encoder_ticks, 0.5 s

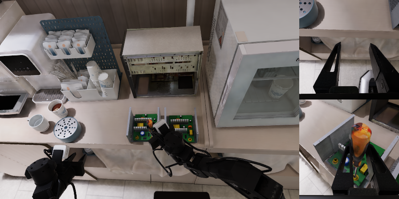R joints 55 121 -66 -41 -16 5, 350 94 148, 75 62 -23, 63 -77 -3, 20. L joints 23 57 -37 17 -21 14, 224 358 168, 82 -2 -58, -3 -100 0, 38. Camera 0 6 845, 56 12 -82, 4 -99 -12
2677,3424,1293,1583,1871,2100,20,2315,2696,1631,2236,1808,2203,38

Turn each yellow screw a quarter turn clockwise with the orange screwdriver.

2792,3541,1000,1867,1427,2285,0,2315,2696,1631,2236,1808,2203,38
